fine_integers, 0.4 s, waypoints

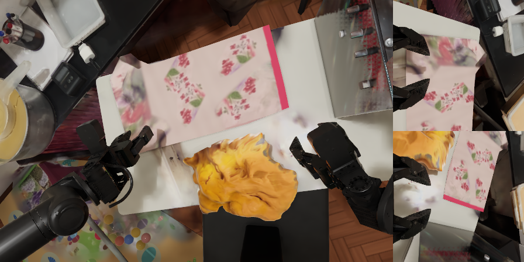R 294 -119 182, 45 24 -86, 52 -85 4, 56. L 302 360 126, 48 6 -88, 26 -96 7, 56. Camera 302 -14 884, 0 24 -97, -1 -97 -24
29383,-11907,18221,-28150,-8110,-7794,5618,30246,36000,12623,30101,4255,7764,5624

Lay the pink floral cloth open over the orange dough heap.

39027,-8125,5705,-29990,-3512,-7653,5469,25417,43997,5684,30741,4258,7965,5542
